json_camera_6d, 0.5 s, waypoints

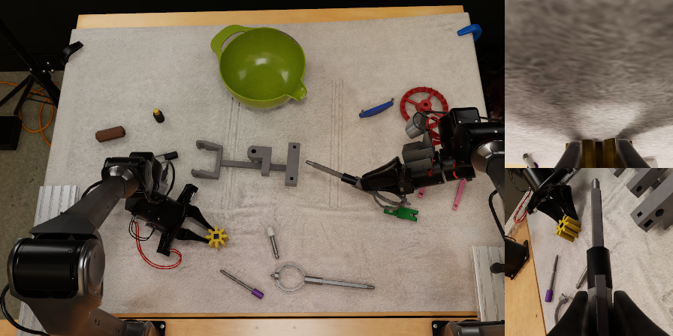R 208 24 876, -88 21 42, 34 -33 88, 14. L -93 132 979, 71 48 52, 35 -88 33, 19. Camera 968, -7 -37 -93
{"right": {"position": [0.208, 0.024, 0.876], "rotation": [-0.323, -0.922, -0.216, 0.344, -0.327, 0.880], "gripper": 0.014}, "left": {"position": [-0.093, 0.132, 0.979], "rotation": [-0.611, 0.053, 0.790, 0.348, -0.878, 0.328], "gripper": 0.019}}

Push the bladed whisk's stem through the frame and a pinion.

{"right": {"position": [0.213, 0.017, 0.894], "rotation": [-0.374, -0.886, -0.276, 0.319, -0.402, 0.859], "gripper": 0.000}, "left": {"position": [-0.093, 0.116, 0.950], "rotation": [-0.593, -0.002, 0.805, 0.381, -0.882, 0.278], "gripper": 0.000}}
